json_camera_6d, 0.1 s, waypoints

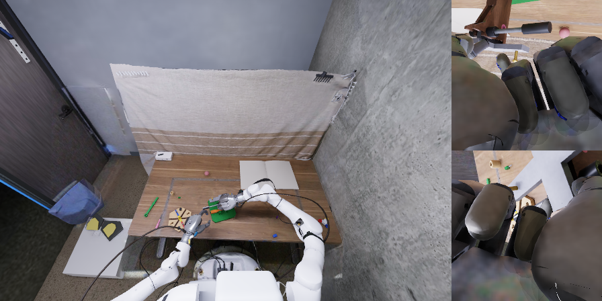R -17 357 1238, -25 22 94, 95 -14 29, 27, tips -13 -150 234, -11 -183 235, 4 -138 136, 28 -137 128, 36 -151 114. L -110 423 1137, 58 19 79, -38 -79 47, 31, tips -55 148 221, -53 187 222, -24 140 124, -1 144 121, 16 150 113. Camera 1317, 1 -67 -74
{"right": {"position": [-0.017, 0.357, 1.238], "rotation": [-0.192, -0.966, 0.174, 0.948, -0.137, 0.288], "gripper": 0.027, "thumb": [-0.013, -0.150, 0.234], "index": [-0.011, -0.183, 0.235], "middle": [0.004, -0.138, 0.136], "ring": [0.028, -0.137, 0.128], "little": [0.036, -0.151, 0.114]}, "left": {"position": [-0.110, 0.423, 1.137], "rotation": [-0.722, 0.576, 0.383, -0.384, -0.794, 0.471], "gripper": 0.031, "thumb": [-0.055, 0.148, 0.221], "index": [-0.053, 0.187, 0.222], "middle": [-0.024, 0.140, 0.124], "ring": [-0.001, 0.144, 0.121], "little": [0.016, 0.150, 0.113]}}

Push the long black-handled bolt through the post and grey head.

{"right": {"position": [-0.017, 0.358, 1.238], "rotation": [-0.189, -0.965, 0.185, 0.949, -0.131, 0.288], "gripper": 0.000, "thumb": [-0.013, -0.150, 0.234], "index": [-0.011, -0.183, 0.235], "middle": [0.004, -0.138, 0.136], "ring": [0.028, -0.137, 0.128], "little": [0.036, -0.151, 0.114]}, "left": {"position": [-0.122, 0.411, 1.142], "rotation": [-0.636, 0.683, 0.360, -0.429, -0.700, 0.571], "gripper": 0.032, "thumb": [-0.055, 0.148, 0.221], "index": [-0.053, 0.187, 0.222], "middle": [-0.024, 0.140, 0.124], "ring": [-0.001, 0.144, 0.121], "little": [0.016, 0.150, 0.113]}}
